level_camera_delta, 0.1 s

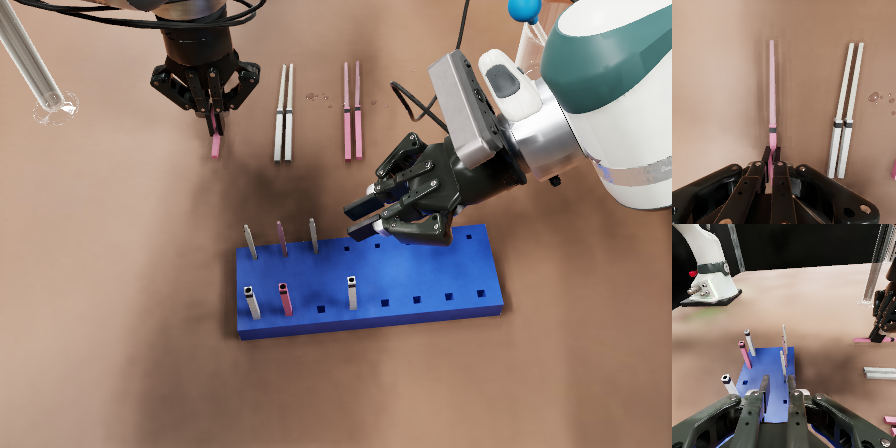R -3 618 384, -86 48 -16, -14 9 99, 23. L -182 678 570, 0 99 -15, 100 1 1, 6. Camera 706, -4 85 52, 100 5 0

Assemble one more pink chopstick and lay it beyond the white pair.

R493508500504503507499 L502504499500500499494
